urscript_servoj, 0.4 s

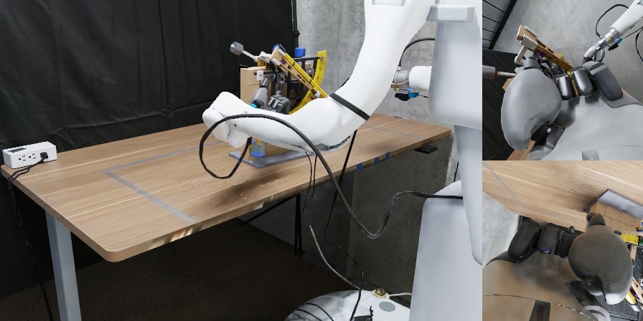R joints -92 -54 -31 -153 -62 -61 -2, 369 -178 159, 43 -1 -90, -81 43 -39, 37, tips -83 -140 224, -80 -185 225, -38 -138 130, -17 -140 127, 0 -149 119. L joints 54 25 -7 -91 -62 79 -48, 429 113 267, 0 -58 81, -3 -81 -58, 29, tips -56 151 219, -56 191 220, -22 149 125, -2 151 121, 15 158 110. Camera -520 1135 496, 69 -64 -32, -68 -73 0
servoj([-1.6097, -0.9467, -0.5331, -2.6735, -1.0904, -1.0617, -0.0345]) # right
rq_move(154) # right
set_thumb([-0.083, -0.140, 0.224]) # right
set_index([-0.080, -0.185, 0.225]) # right
set_middle([-0.038, -0.138, 0.130]) # right
set_ring([-0.017, -0.140, 0.127]) # right
set_little([0.000, -0.149, 0.119]) # right
servoj([0.9357, 0.4439, -0.1176, -1.5924, -1.0905, 1.3812, -0.8427]) # left
rq_move(178) # left
set_thumb([-0.056, 0.151, 0.219]) # left
set_index([-0.056, 0.191, 0.220]) # left
set_middle([-0.022, 0.149, 0.125]) # left
set_ring([-0.002, 0.151, 0.121]) # left
set_little([0.015, 0.158, 0.110]) # left

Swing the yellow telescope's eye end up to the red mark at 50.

rq_move(148) # right
set_index([-0.079, -0.185, 0.225]) # right
servoj([0.8765, 0.4969, -0.0218, -1.4929, -1.2909, 1.3843, -0.7333]) # left
rq_move(180) # left
